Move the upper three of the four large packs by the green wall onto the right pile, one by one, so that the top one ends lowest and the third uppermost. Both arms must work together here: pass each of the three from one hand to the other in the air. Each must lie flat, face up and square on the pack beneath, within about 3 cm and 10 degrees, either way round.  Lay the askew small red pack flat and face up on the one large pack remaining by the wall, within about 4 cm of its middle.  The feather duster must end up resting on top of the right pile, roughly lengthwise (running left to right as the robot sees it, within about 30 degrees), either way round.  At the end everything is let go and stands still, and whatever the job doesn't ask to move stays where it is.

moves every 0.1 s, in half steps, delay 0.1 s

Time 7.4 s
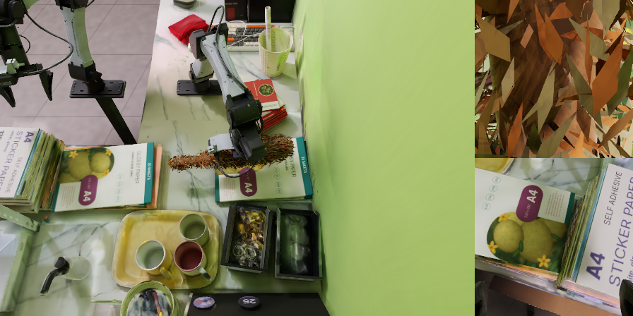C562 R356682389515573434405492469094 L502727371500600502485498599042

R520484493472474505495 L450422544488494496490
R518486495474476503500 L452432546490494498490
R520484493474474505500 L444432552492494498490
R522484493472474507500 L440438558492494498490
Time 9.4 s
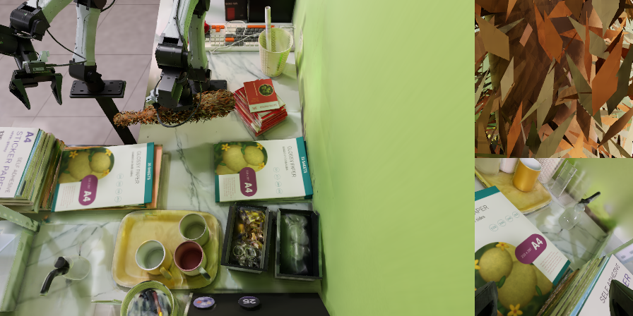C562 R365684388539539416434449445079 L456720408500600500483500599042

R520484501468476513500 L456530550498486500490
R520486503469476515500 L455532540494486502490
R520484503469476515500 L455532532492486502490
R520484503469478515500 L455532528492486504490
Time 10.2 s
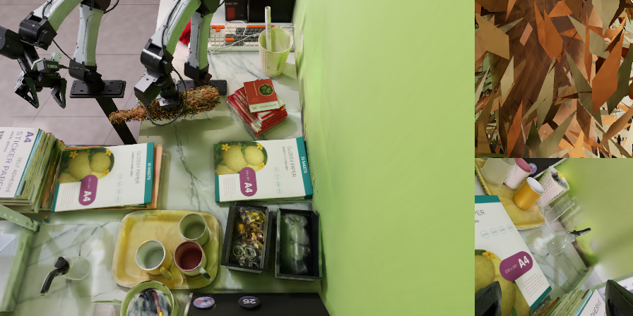C562 R368685388549524416452427451074 L444738423504600506480495598042

R520484505469480517500 L481540487488492508490
R518486505469480517500 L485546487490494506490
R516488505474482513500 L487532486492496506490
R518488507471480517495 L485522485490496506490
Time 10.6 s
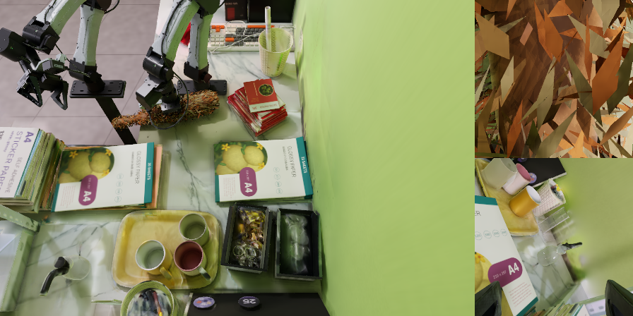C562 R370685388554518418461418457074 L444747424504600505477496597042

R520490507467478519495 L483516483490496508490
R518492507471480517500 L488510488492498506490
R520490507467478521500 L490502490494498504490
R522488507461476524500 L490494490494498504490
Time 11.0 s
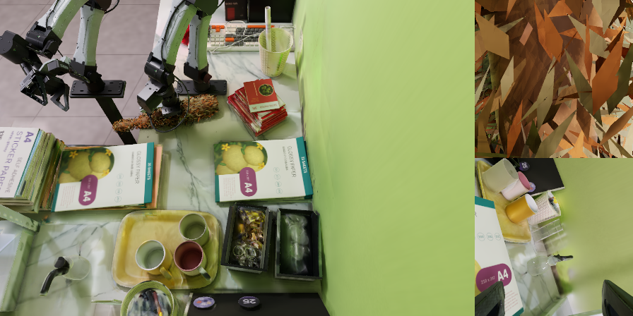C562 R372684388559512420471411466069 L443750423502600503477497597042

R524494507457474528495 L492494492494498504490
R524496507453474530495 L494494494
R524492507453474532495 L496492494
R526490509451474532500 L496492494
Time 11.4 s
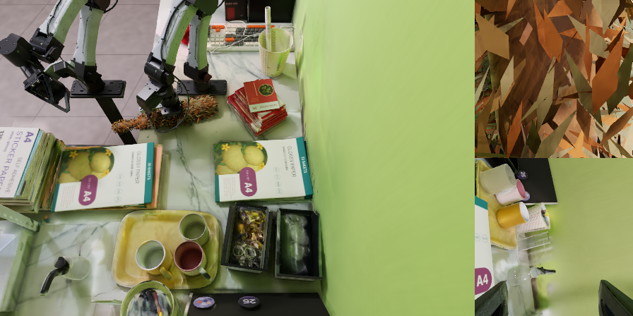C562 R374685388565505424486403481064 L442750423502600503476498597042

R522488509459478528500 L496492494
R518490509469482521500 L498494496
R514488509478488513500 L498494498
R512494508488490508500 L500496498
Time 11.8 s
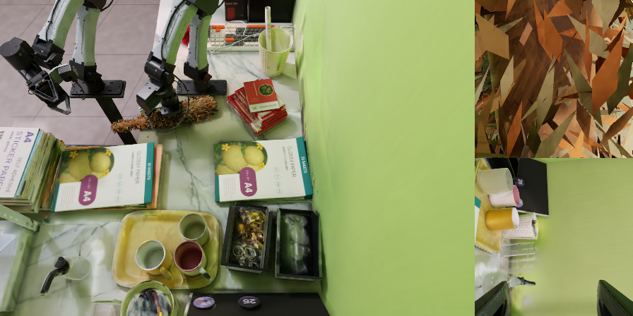C562 R376684388570501429497400496063 L442750422500600501476499597042

R508498508494494504500
R506500506498494502500
R506500504
R506500504
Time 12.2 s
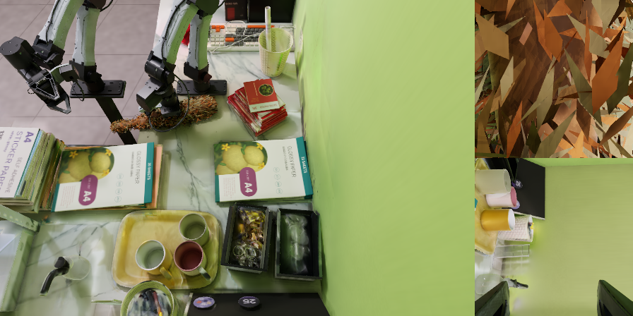C562 R377684389571500430499400499063 L442749422500600501476500597042

R504500504
hold
hold
hold
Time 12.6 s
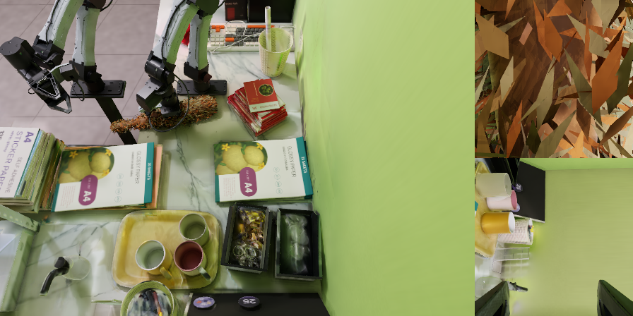C562 R377684389572500431499400499063 L442749422500600501476500597042

hold
hold
L500498502502500500537
L500498502502500500537
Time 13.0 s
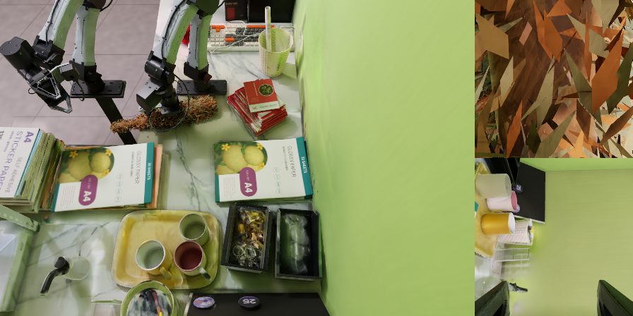C562 R378684389573500431499400499063 L442749422500600501476499597063

L498498500500500500528
hold
hold
hold
hold
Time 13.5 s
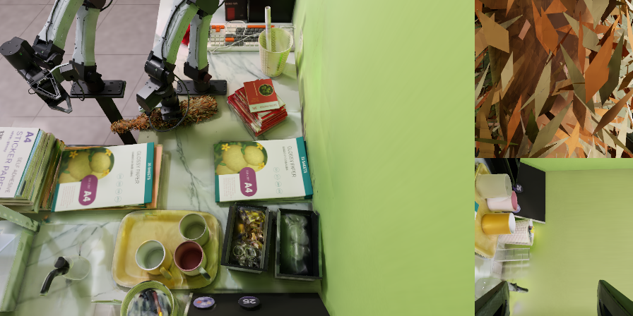C562 R378684389573501431499400498063 L442749422500600501476499597077

hold
L500498500
R500500498 L500472500
R502500498 L500446500
R518506499 L500420500
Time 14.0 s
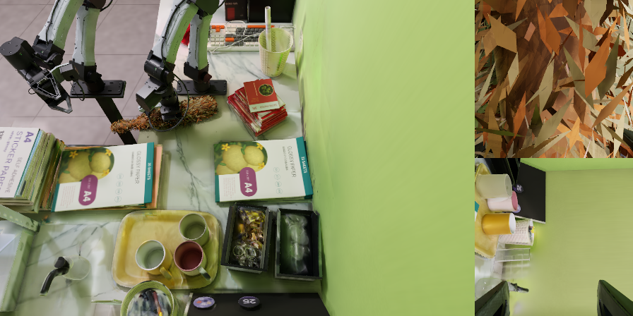C562 R378684389573501431499400498063 L441746421500600500476500597077

R532512499 L504410504
R530512499 L513436514506500496500
R530522495502504500500 L520456511508496494500
R532526493502504500500 L526470507510490492500
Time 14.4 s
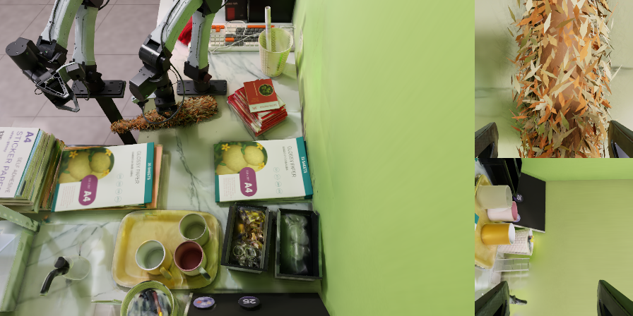C562 R384685390575500434500400499063 L440733420498600498476502597077

R542530492 L532480487506482494496
R542530492502504502500 L535490471502476494500
R540526490498506504500 L539504462502472494494
R538524489498508504500 L538510457500470492500
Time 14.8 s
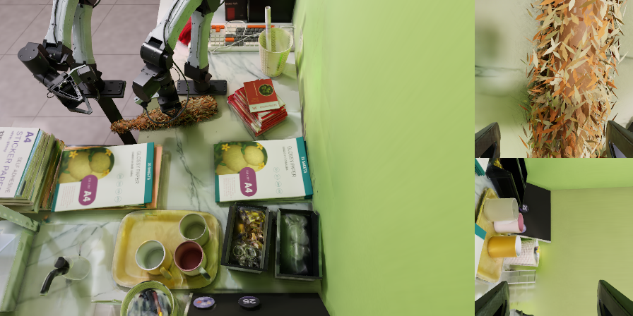C562 R393689391578502438500400497063 L445731416499600500464500593073

R538526489498508504500 L538508451498470492495
R540526486498508504500 L538508445494468492500
R540526486498510504500 L538508439492468492494
R540526486496510504500 L538508437490466492500
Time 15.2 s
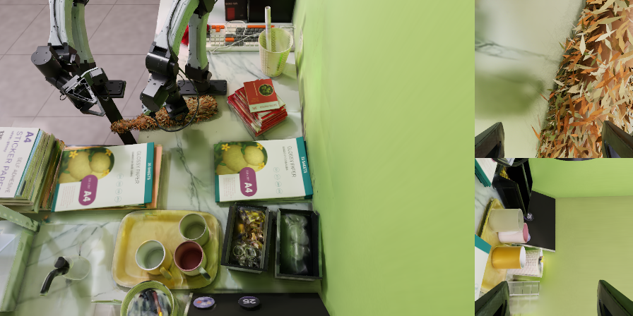C562 R402693391580505440502400495063 L450732410502600501450500586067

R540526486496510502500 L540508434490466492494
R541524484496508502500 L541508432490464492500
R543522484494508504500 L543508430492462492494
R546518486492508504500 L543508430492460492500
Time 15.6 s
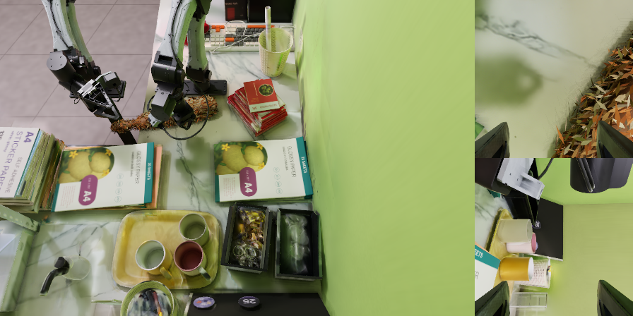C562 R411698391581508442505400493063 L456732401503600499435503576060

R550518486492508504500 L547510428490458490493
R554518486492508502500 L549510426490456490495
R557518486490506502500 L553512422490454490492
R561514484488506502500 L557512418490450490495
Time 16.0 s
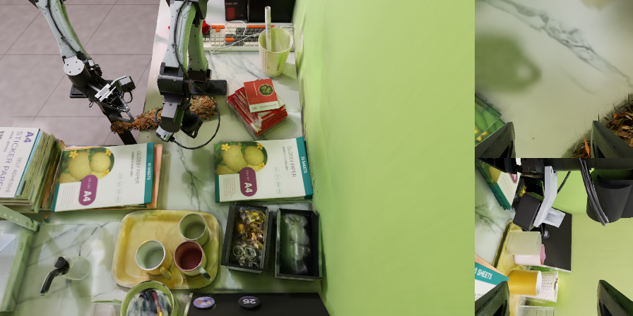C562 R422704392582513444510401491063 L462733391506600498421506561052

R565506483486506503500 L559512416490448488492
R569498481484506501500 L561512416490446488494
R571490479482506499500 L563512416490446488492
R573490477482504499500 L565514415491444486495
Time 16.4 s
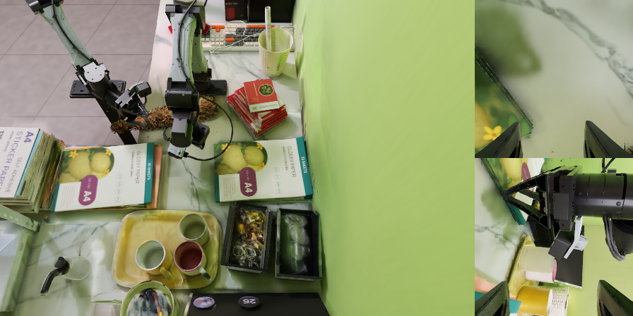C562 R434711393583518447516402491063 L470734379509600496408510539042

R573494479484504499500 L565514417491444486492
R575496479484502497500 L565516419493444486494
R577500481486500497500 L561520432494446488493
R577504483488500496500 L560524440496450488495
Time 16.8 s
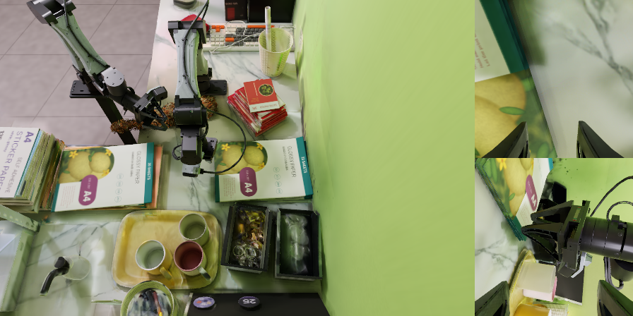C562 R447716392584520449520402494063 L478736365513599494402514514033

R579504485490498496506 L547540466500464490500
R579506485490498494506 L537552483502476490500
R577508485492498496507 L526556497504486492500
R570510487492498496500 L522552497502492492500
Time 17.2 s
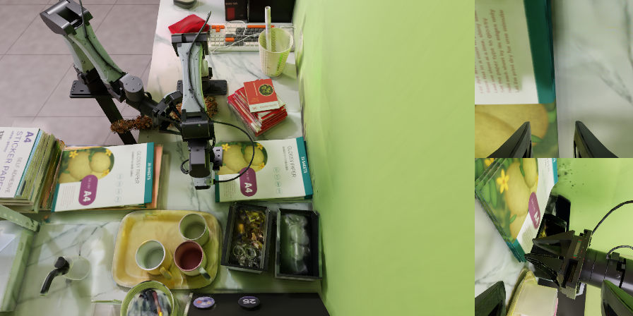C562 R461721391585522452522403496069 L482740360515599495401515500031

R554504490494500496500 L518548501502494492500
R546502490494500496500 L518544503504494492500
R538502489494500496500 L518540503504494492500
R536502489494500496500 L518538503504496492500
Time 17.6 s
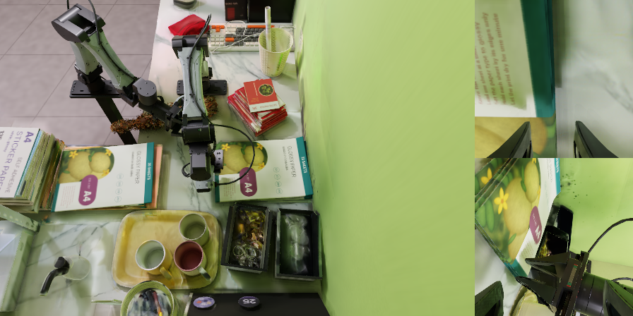C562 R469723391586522454523403497071 L482743359516599495401516499031

R530504491 L516536505504496492500
R526502495 L516534507504496492500
R522500495 L516532507504496494500
R516498493 L516532507506496494500
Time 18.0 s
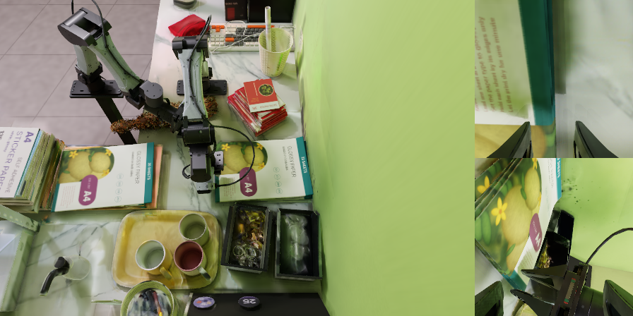C562 R473725391587522455524403498071 L482744359516599494401516499031

R514498491496502496500 L516532509506496494500
R516498491 L516532509506496494500
R520498493 L516530507504496494500
R516500493496500496500 L516530509504496494500
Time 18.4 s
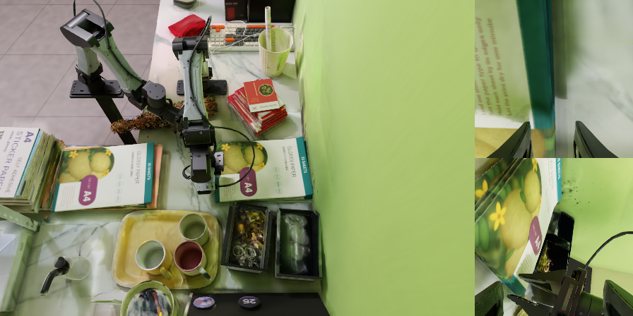C562 R475725390587522455523403498071 L483745359516599494401516499031

R510500496 L514530509506496494500
R504500494 L514528509506496494500
R504496494 L514526509506496494500
R504496494 L514524509506496494500
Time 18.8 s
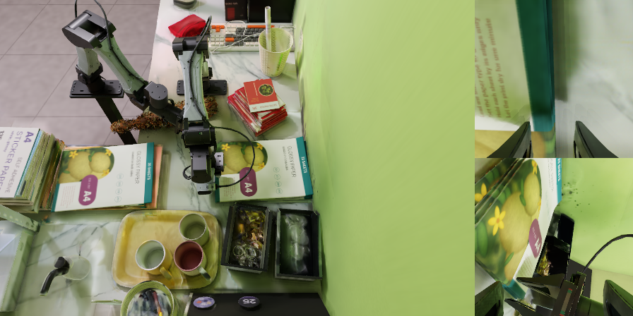C562 R476726390587522456524403498071 L483746359516599494401516498031

R504498494 L512522510506498494500
R504496494 L510516508504498494500
R502494496 L510516508
R502490496 L508514508
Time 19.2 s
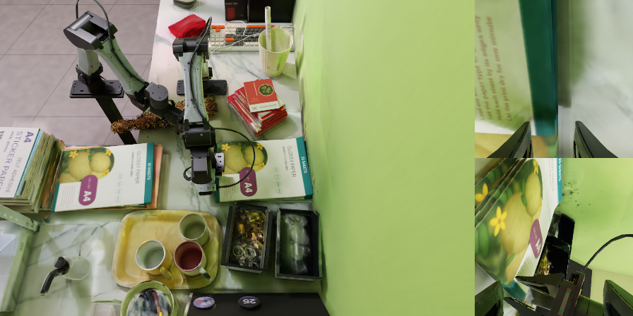C562 R476726390587521455523403499071 L483747359517598495402517498031

R500492496 L508514508
R500496498 L506514510
L506514508
L506514508
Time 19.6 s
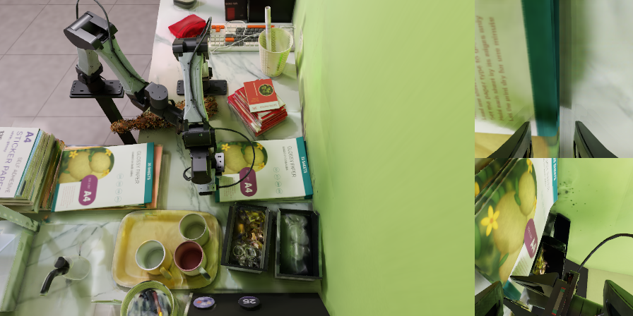C562 R477725390587519455522402500071 L484747359519598495402519498030

L506514508
L504514510
L504514510
L504514510
L506514510
L504514510
L502508510
L500502510
L506500510
L514500507
L520500507
L528500509
L534500509
L536500509
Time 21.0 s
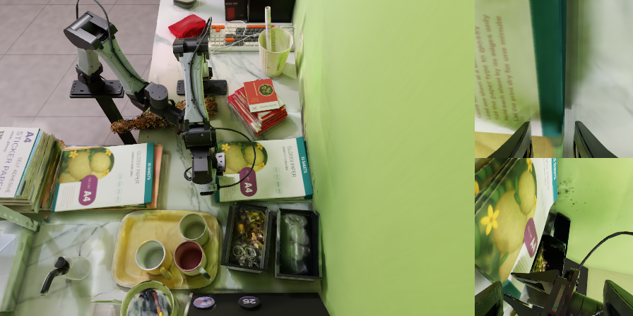C562 R477725390587519455522402500071 L486747359519598495402519496030

L530500507504504498500
L500500500500500500500
L500500500
hold
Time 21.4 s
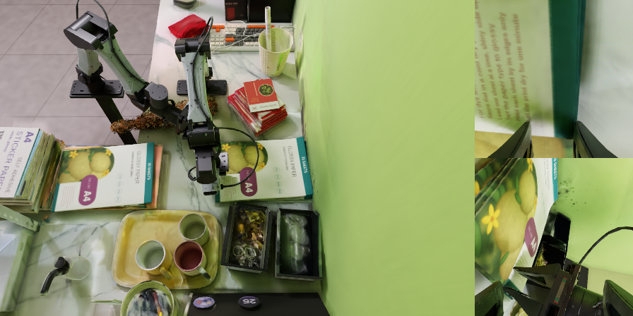C562 R477725390587520455522402500071 L487747359519598495402519496030

hold
L492500500502500500500
L482500501502502500500
L486500501
L492500500504504502500
L500500502
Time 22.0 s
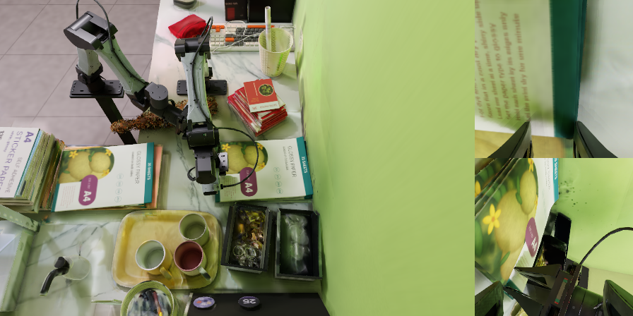C562 R477725390587520455522402500071 L487747359520598495402520496030

L506500502
L512500502
L520500501
L526498501504504500500
L534498501504502494500
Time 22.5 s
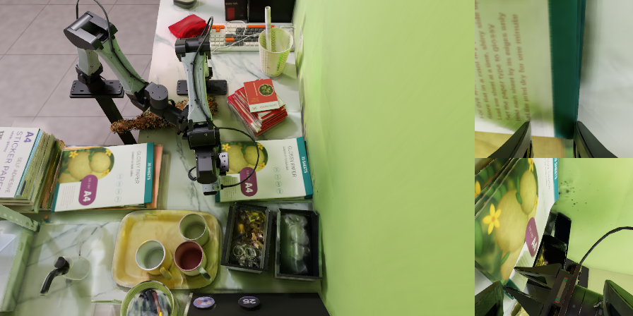C562 R477725390587520455522402500071 L487747359518598495402518497030

L540498502504502490500
L546498502503502486500
L548488502503500486500
L552478502503500486500
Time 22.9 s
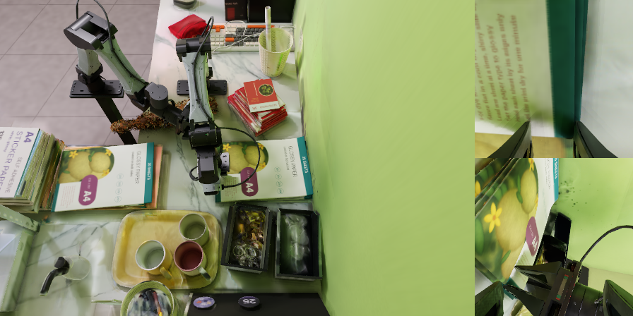C562 R477725390587520455522402500071 L488747359518598495402518498030

L552458502503498486500
L554438502502498488500
L556418498500498488500
L554400486492498488500
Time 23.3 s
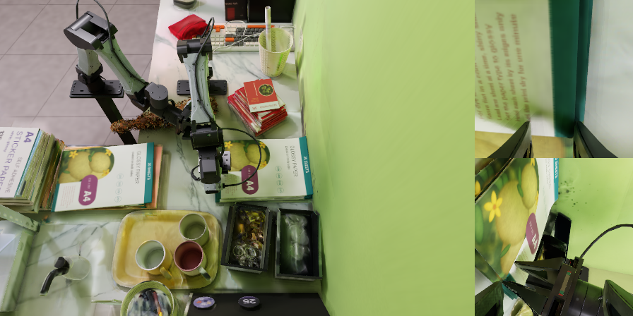C562 R477725390587520455522402500071 L489746363516599503401516500030

L553390474486498489500
L555390472483498487500
L551404472481498487500
L547420472481496487500
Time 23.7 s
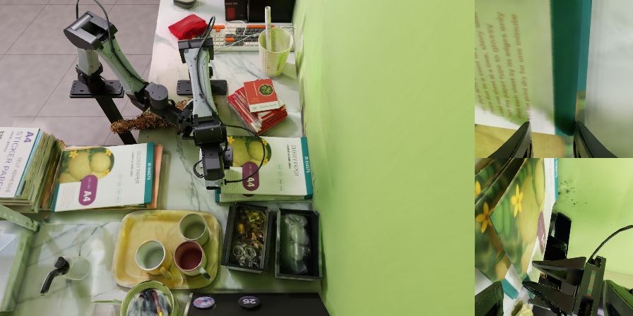C562 R477725390587520455522402500071 L489737363513599506401513501030

L545436472479496485500
L543440472479496485500
L541444470479496485500
L543444470479496485500
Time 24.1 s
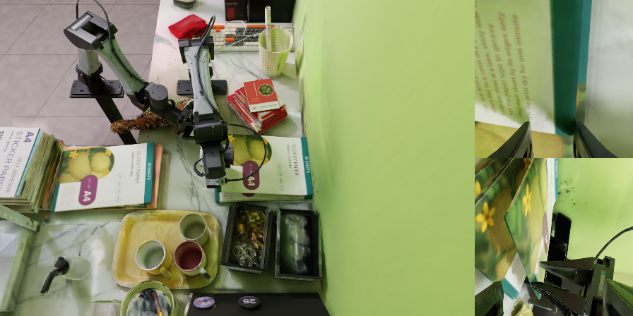C562 R477725390587520455522402500071 L489736363513599506401513501030

L543444470479496485500
L541444470479496485500
L541444470479496485500
L541450470479498485500
L539458472479498487500
L539464474481496487500
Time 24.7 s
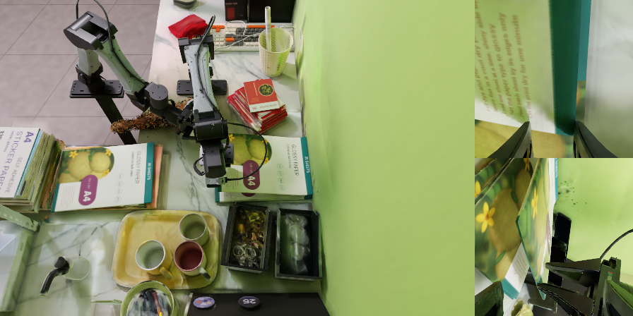C562 R477725390587520455522402500071 L490734363513599505401513501030

L539464474481496485500
L539464474481496485500
L539464474481496485500
L539464474481496485500
L537464475481496485500
L539464474481496485500
L539464474481496485500
L539464474481496485500
L539464474481496485500
L500500500500500500500
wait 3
R508510500
R516518501500502498500
R530536501500502494500
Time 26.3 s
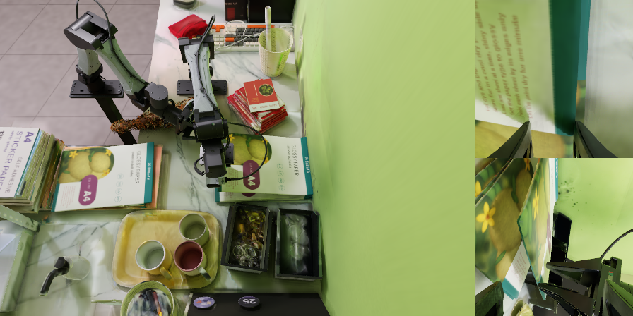C562 R477726390587520455522402500071 L490734363513599505401512501030

R544550502500502492500
R556540490500502492500
R559516478500504490500
R565490466498504488500
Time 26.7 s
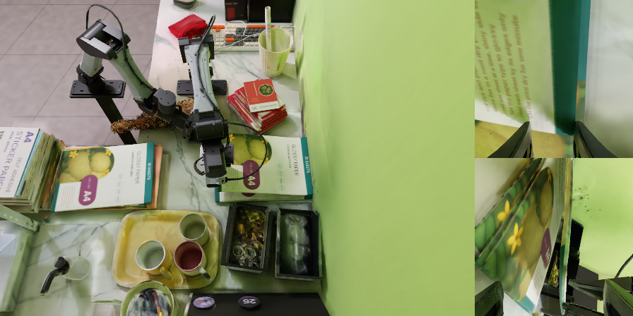C562 R483735390587521455523403498071 L490734363513599505401512501030

R565488464498504490500
R563500468
R559512472
R541520482504500504500
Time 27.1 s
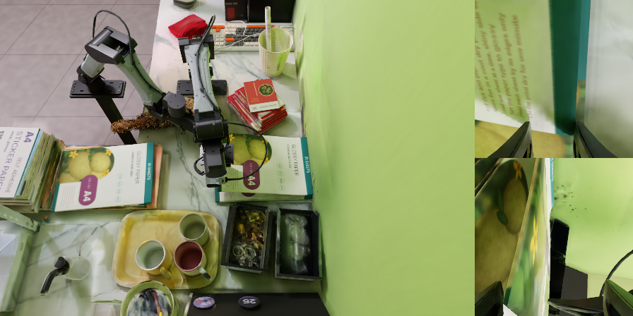C562 R493730384587514454516401501071 L490734363513599505401512501030

R524524491504500504500
R510528500504500506460
R508528500504500506460
R508524500504500504460
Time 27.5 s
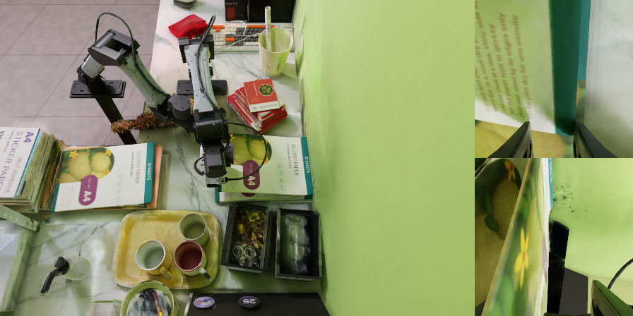C562 R495731383587516454518402500032 L490734363512599505401512501030

R508514500502500500468
R508508500502500500477
R510488500500500496495
R510490498500500496495
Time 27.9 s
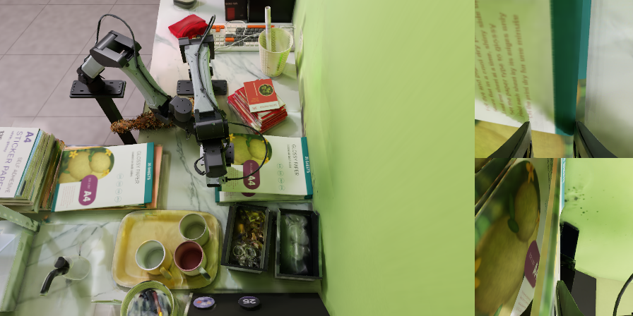C562 R494734383587518454520402499006 L490734363512599506401512501030

R510490498500500496495
R508490498 L494496496
R508490498 L486494497
R510490498 L476478497492500498500
R508490498 L466460497486500499500
R506486498 L472430499474500499509
R502486498500500494495 L476408503464502501509
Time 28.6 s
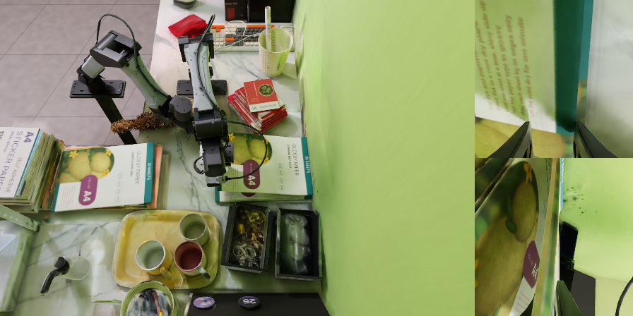C562 R495734383587518454519402499006 L491730361517599499401517499033

R502486498 L468432513474504509506
R488472498500500490495 L459444520479504519506
R474458497499500486495 L451460518479506527506
R458444498499500480495 L439468514477504539505
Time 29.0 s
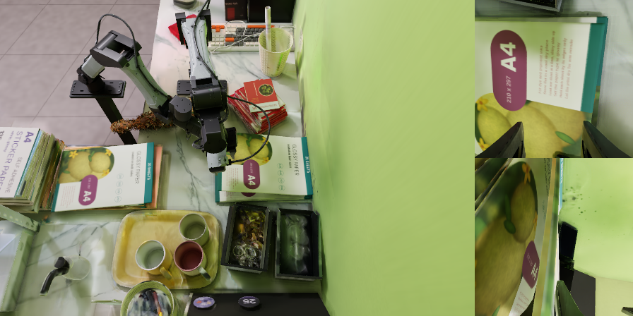C562 R494733383587516454518402499006 L495715361523595480403521491044

R446432500499500478495 L428464509472502549500
R430418499497500478495 L418464499470504555500
R420404497495500478495 L412470495470504557500
R432402499493500478495 L412486497480508553500
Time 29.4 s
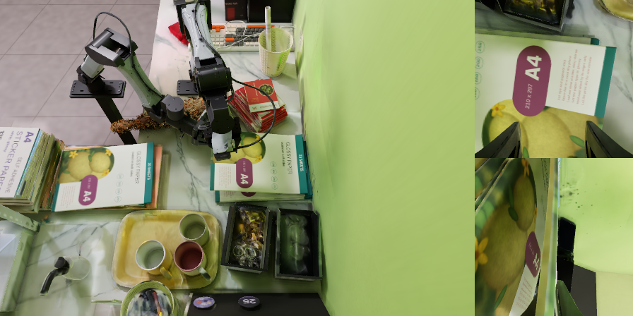C562 R484732384587517454516401494006 L494706361512592462402506482045

R432394499491500476495 L412486495480508551505
R430384503487498474495 L412484495478508553505
R434380507487498474495 L416484497480510549500
R430372505485498473495 L416476497478510549500
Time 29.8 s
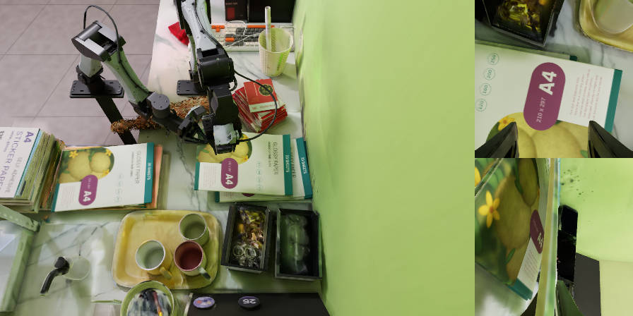C562 R474730384586519452516402491006 L492703360504588453403493479049

R430366507483496471495 L416472493476510551500
R436374508481494471495 L416478495478512547500
R432378507481494473495 L416476495478512549505
R428382507481494473495 L416472493476512549505
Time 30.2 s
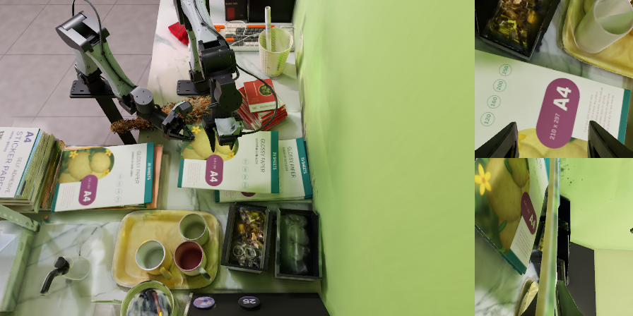C562 R463723384586516451513401490006 L490698359497582442405480476051

R432388509481494475495 L418472493476512547500
R426392505481494477495 L418470495474512547500
R424400503481492479495 L416466493474514549500
R432412505481492481495 L420470495476516545500
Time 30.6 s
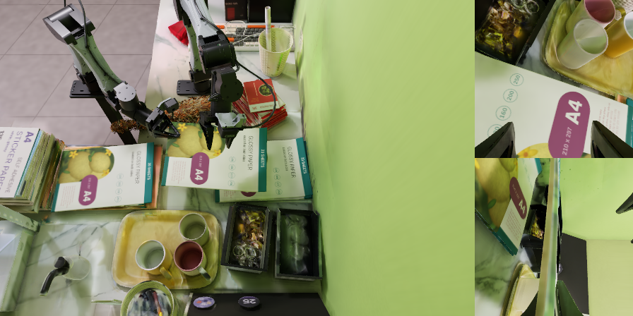C562 R452717382586513450509401491006 L488694358491572432410465475053

R428418505481492483495 L420468493476516545500
R426422507481490483495 L420468493474516545500
R442426512481490485495 L422474495480518541500
R438424510481490485495 L422476499482522543505
